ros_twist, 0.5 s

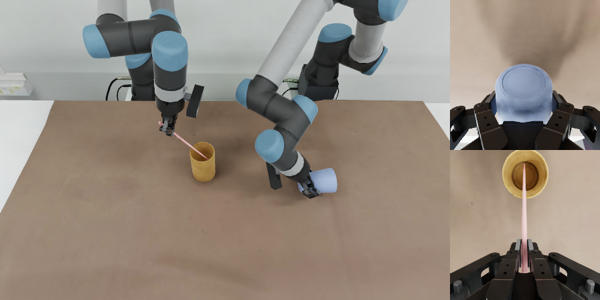R 509 -192 216, -3 -14 -99, 99 -16 -1, 7. L 594 255 58, -6 61 -79, -100 -8 0, 65. Camera 1052 -37 870, -58 1 -81, 0 100 1

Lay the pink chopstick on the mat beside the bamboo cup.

right_twist: {linear: {x: -0.007, y: -0.051, z: 0.038}, angular: {x: 0.31, y: -0.05, z: 0.00}}
right_gripper: {position: 0.000}
left_twist: {linear: {x: -0.006, y: -0.021, z: 0.036}, angular: {x: 0.00, y: 0.00, z: 0.00}}
left_gripper: {position: 0.025}
